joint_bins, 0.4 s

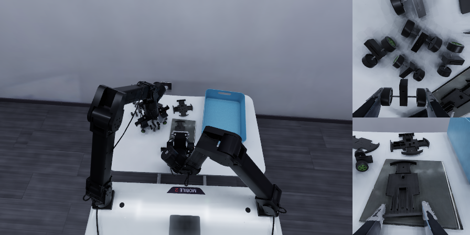R joints 66 136 55 37 58 39, 303 24 14, 91 0 -41, 0 -100 0, 49. L joints -23 121 83 -51 1 -58, 352 148 56, -5 -4 -100, 58 -81 0, 50. Camera -169 36 938, 54 1 -84, 4 -100 1

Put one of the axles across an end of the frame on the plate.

128 128 128 126 126 128 122 107 135 139 124 127 144 115
